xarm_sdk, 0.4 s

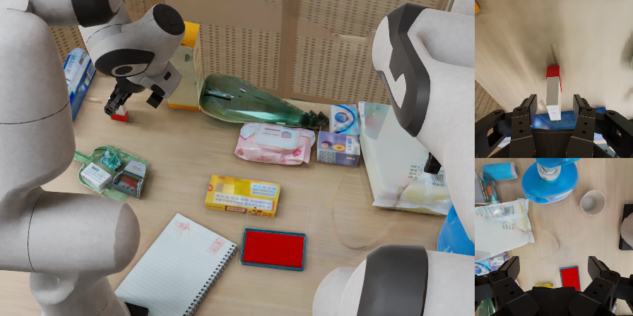R 327 -254 309, -3 0 -100, -100 0 3, 85. L 495 403 57, 5 49 -87, -99 11 0, 46. Camera -328 -112 1041, 59 16 -79, 27 -96 0
right.set_servo_cartesian([326.7, -254.4, 309.4, 178.4, 0.1, -90.0])
right.set_gripper_position(849)
left.set_servo_cartesian([495.3, 402.8, 57.4, 179.9, 29.7, -96.4])
left.set_gripper_position(459)

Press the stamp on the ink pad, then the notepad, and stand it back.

left.set_servo_cartesian([496.4, 402.4, 56.2, 180.0, 29.7, -96.1])
left.set_gripper_position(0)
